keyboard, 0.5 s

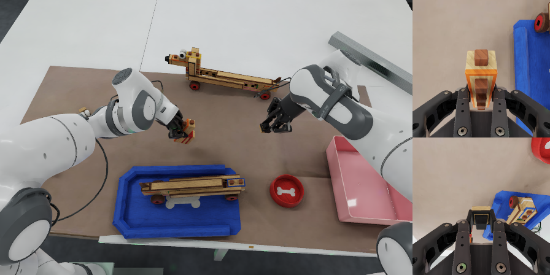R 232 775 509, -43 90 -4, 14 3 -99, 31. L -67 845 529, 46 89 3, 4 1 -100, 32. Camera 975, 2 86 51, 100 -2 0

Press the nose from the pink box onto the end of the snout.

R> a25 r2 w9 e1 j1 x31 L> d61 s6 q1 l8 x32
